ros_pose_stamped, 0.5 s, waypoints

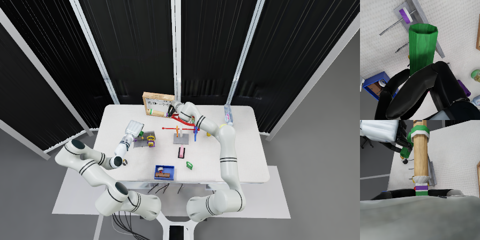R 523 61 284, -23 74 -63, 95 4 -30, 19, tips -14 99 105, -32 119 133, -29 87 77, -41 86 60, -60 81 54. L 437 240 208, 15 -24 -96, 90 -36 24, 31, tips 17 94 113, 42 119 139, 36 84 80, 49 85 63, 64 81 53. Camera -173 -37 1255, 56 2 -83, 3 -100 -1
right_pose: {position: {x: 0.5228, y: 0.0609, z: 0.2841}, orientation: {x: -0.669, y: -0.605, z: -0.184, w: 0.390}}
right_gripper: {position: 0.0194}
right_thumb: {thumb_x: -0.0144, thumb_y: 0.0992, thumb_z: 0.1045}
right_index: {index_x: -0.0323, index_y: 0.1190, index_z: 0.1335}
right_middle: {middle_x: -0.0286, middle_y: 0.0870, middle_z: 0.0774}
right_ring: {ring_x: -0.0408, ring_y: 0.0858, ring_z: 0.0598}
right_little: {little_x: -0.0599, little_y: 0.0810, little_z: 0.0544}
left_pose: {position: {x: 0.4373, y: 0.2401, z: 0.2083}, orientation: {x: 0.824, y: 0.547, z: -0.003, w: 0.146}}
left_gripper: {position: 0.0309}
left_thumb: {thumb_x: 0.0169, thumb_y: 0.0936, thumb_z: 0.1128}
left_index: {index_x: 0.0418, index_y: 0.1188, index_z: 0.1386}
left_middle: {middle_x: 0.0356, middle_y: 0.0843, middle_z: 0.0805}
left_ring: {ring_x: 0.0485, ring_y: 0.0854, ring_z: 0.0633}
left_little: {little_x: 0.0642, little_y: 0.0810, little_z: 0.0533}

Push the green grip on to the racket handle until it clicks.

right_pose: {position: {x: 0.5227, y: 0.0607, z: 0.2838}, orientation: {x: -0.669, y: -0.605, z: -0.184, w: 0.390}}
right_gripper: {position: 0.0000}
right_thumb: {thumb_x: -0.0146, thumb_y: 0.0989, thumb_z: 0.1052}
right_index: {index_x: -0.0322, index_y: 0.1189, index_z: 0.1335}
left_pose: {position: {x: 0.5274, y: 0.2332, z: 0.3266}, orientation: {x: 0.740, y: 0.643, z: 0.120, w: 0.158}}
left_gripper: {position: 0.0000}
left_index: {index_x: 0.0418, index_y: 0.1183, index_z: 0.1385}
left_little: {little_x: 0.0641, little_y: 0.0810, little_z: 0.0532}
